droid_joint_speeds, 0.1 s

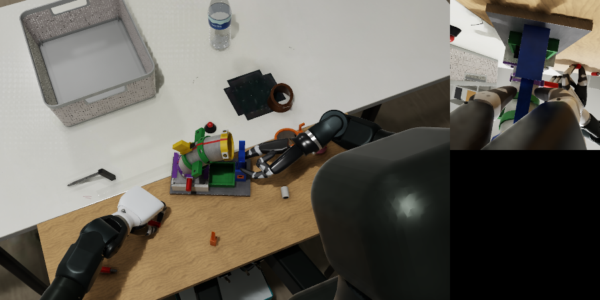R joints -54 -37 64 30 -138 25 -63, 462 -50 80, 42 82 -39, -91 39 -18, 20, tips -21 55 216, -14 91 210, -21 60 145, -42 70 137, -64 81 133. L joints -46 51 -61 5 34 -17 -19, 420 186 7, -23 -27 -93, 74 -67 2, 11, tips 25 101 183, 18 135 181, 26 99 132, 45 106 120, 66 117 112. Camera -4 184 1107, 44 -18 -88, -38 -93 0

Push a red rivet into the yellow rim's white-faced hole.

[0.00, 0.00, 0.00, 0.00, 0.00, 0.00, 0.00, 0.73, 0.000, 0.000, 0.000, 0.000, 0.000, 0.000, 0.000, 0.000, 0.000, 0.000, 0.000, 0.000, 0.000, 0.000, 0.000, -0.04, 0.00, -0.14, 0.05, 0.01, 0.06, 0.12, 1.00, 0.000, 0.000, 0.000, 0.000, 0.000, 0.000, 0.000, 0.000, 0.000, 0.000, 0.000, 0.000, 0.000, 0.000, 0.000]
